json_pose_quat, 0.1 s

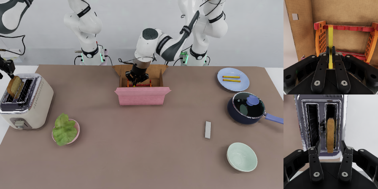R 500 -654 262, 1 -3 -100, 5 -100 3, 48. L 402 -64 95, 2 -22 -98, -5 97 -22, 9. Camera 1052 -32 900, -58 1 -81, 0 100 2
{"right": {"position": [0.500, -0.654, 0.262], "rotation": [0.013, 1.000, 0.023, 0.005], "gripper": 0.048}, "left": {"position": [0.402, -0.064, 0.095], "rotation": [0.006, -0.028, 0.994, -0.110], "gripper": 0.009}}

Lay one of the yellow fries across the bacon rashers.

{"left": {"position": [0.401, -0.065, 0.074], "rotation": [0.002, -0.018, 0.992, -0.122], "gripper": 0.000}}
